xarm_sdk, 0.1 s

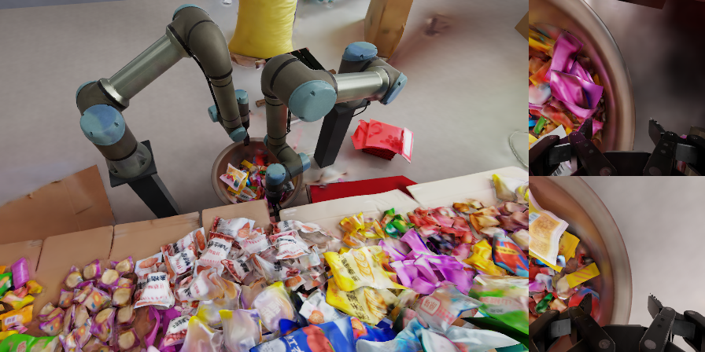R -211 39 -335, 0 -1 -100, -100 3 0, 81. L 225 26 -333, 0 0 -100, 100 -3 0, 80. Camera 707 -215 833, -48 20 -86, 38 93 0
right.set_servo_cartesian([-211.4, 38.8, -334.8, -179.9, -0.4, -91.8])
right.set_gripper_position(790)
left.set_servo_cartesian([225.2, 26.4, -333.5, -179.8, 0.2, 88.4])
left.set_gripper_position(772)

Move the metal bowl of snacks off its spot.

right.set_servo_cartesian([-210.4, 39.0, -340.0, -180.0, -0.3, -91.8])
right.set_gripper_position(669)
left.set_servo_cartesian([228.2, 27.6, -340.1, -179.7, 0.1, 88.3])
left.set_gripper_position(675)
